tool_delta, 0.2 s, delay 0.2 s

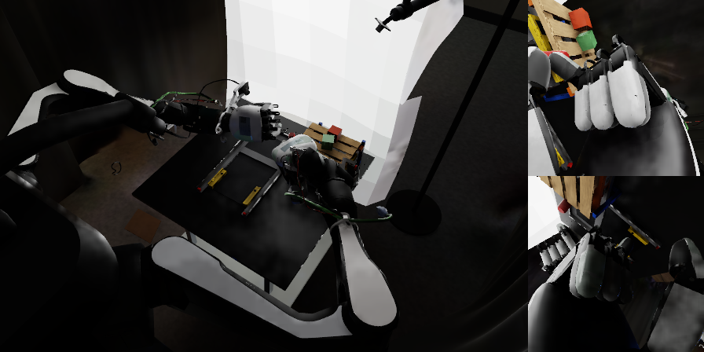R 69 766 605, -33 94 -9, 27 0 -96, 52, tips 35 109 72, 37 33 78, 23 74 6, 39 72 -7, 54 70 -19. L 34 778 830, 61 77 17, 69 -42 -59, 0, tips 36 -86 70, 35 -60 71, 19 -74 13, 34 -73 -1, 49 -73 -14. Camera 899, 0 77 64, 100 0 0

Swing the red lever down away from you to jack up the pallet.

R500500500500500500504t500500500i500501500 L497506493490492465501t500499500i500500500l500500500
